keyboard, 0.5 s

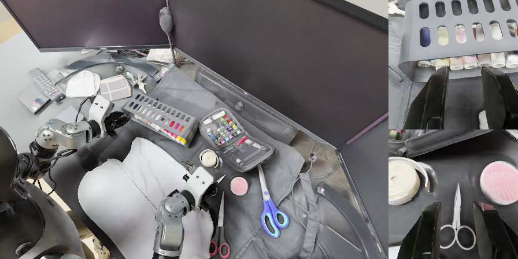R 40 689 191, 61 55 58, 69 -1 -72, 21. L -223 663 387, 55 53 65, 78 -6 -62, 22. Camera 781, -1 89 46, 100 1 0

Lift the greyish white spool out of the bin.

L> d14 f23 s8 q3 l1 x1
